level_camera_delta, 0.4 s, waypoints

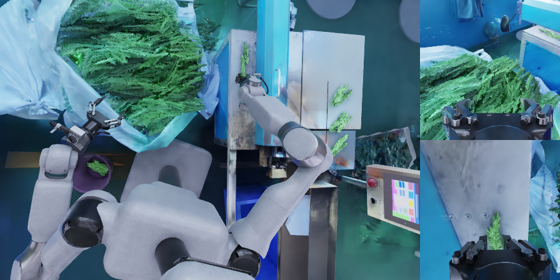R 365 1093 269, 17 86 48, -98 12 14, 23. L -213 949 96, 45 60 66, 81 3 -58, 88. Camera 1717, 18 98 -5, 98 -18 0

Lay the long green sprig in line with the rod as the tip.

R517357503502498497477
